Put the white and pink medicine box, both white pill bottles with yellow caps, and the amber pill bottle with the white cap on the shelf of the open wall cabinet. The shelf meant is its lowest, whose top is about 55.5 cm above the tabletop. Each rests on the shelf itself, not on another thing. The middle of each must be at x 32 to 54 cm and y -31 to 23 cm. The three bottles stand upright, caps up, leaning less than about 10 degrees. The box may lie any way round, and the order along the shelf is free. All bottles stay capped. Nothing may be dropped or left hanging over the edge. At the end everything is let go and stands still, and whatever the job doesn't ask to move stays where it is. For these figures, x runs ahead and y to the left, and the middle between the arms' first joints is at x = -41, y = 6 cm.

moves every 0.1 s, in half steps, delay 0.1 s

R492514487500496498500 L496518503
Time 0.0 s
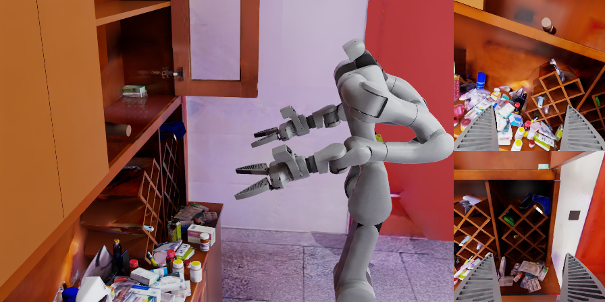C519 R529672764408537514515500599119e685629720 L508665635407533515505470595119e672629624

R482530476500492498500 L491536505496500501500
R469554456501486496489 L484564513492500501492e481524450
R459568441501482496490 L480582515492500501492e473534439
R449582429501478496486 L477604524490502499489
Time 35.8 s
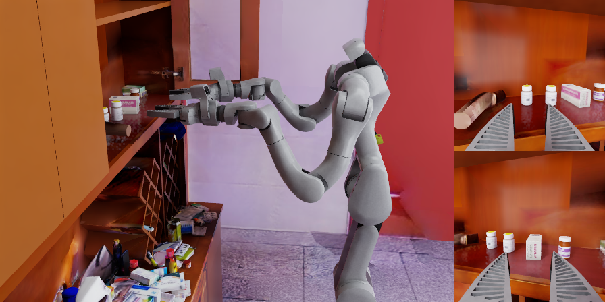C519 R445613735401505490490500600074e588657773 L436612675406505533533500594056e566659609

hold
hold
hold
hold
hold
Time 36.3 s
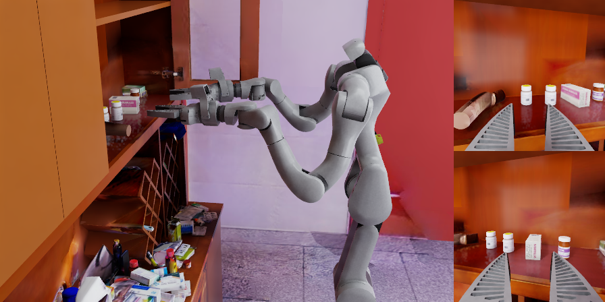C519 R445613735401505490490500600074e588657773 L436612675406505533533500594056e566659609

hold
hold
hold
hold
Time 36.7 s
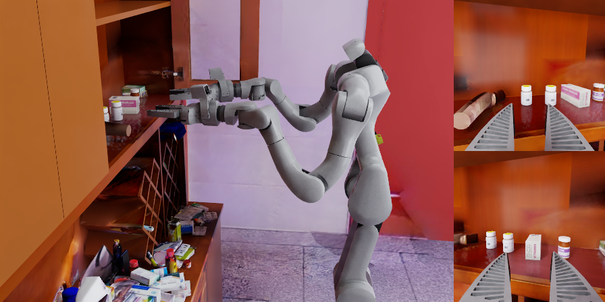C519 R445613735401505490490500600075e588657773 L436612675406505533533500594056e566659609

hold
hold
hold
hold
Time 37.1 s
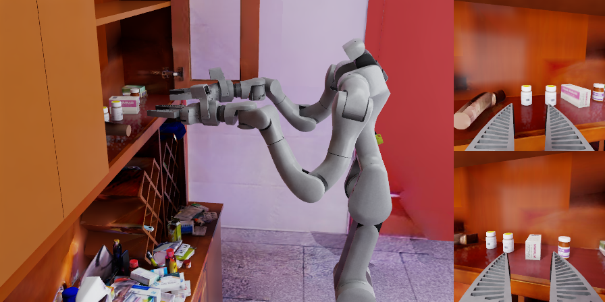C519 R445613735401505490490500600075e588657773 L436612675406505533533500594056e566659609

hold
hold
hold
hold
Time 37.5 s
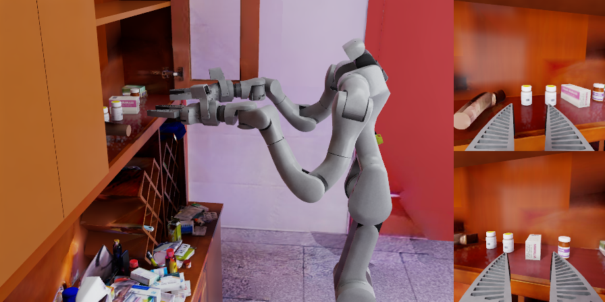C519 R445613735401505490490500600075e588657773 L436612675406505533533500594056e566659609

done
